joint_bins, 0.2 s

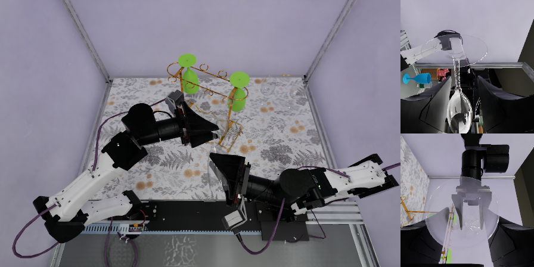R joints 104 49 62 -14 29 -90, 43 -9 424, 27 96 -2, -1 2 100, 53. L joints -47 58 69 -10 28 -91, 135 -9 434, 26 -96 0, 1 0 100, 40. Camera -169 19 940, 50 1 -86, 1 -100 -1

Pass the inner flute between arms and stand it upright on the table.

130 115 126 115 133 130 112 145 117 124 119 145 133 113
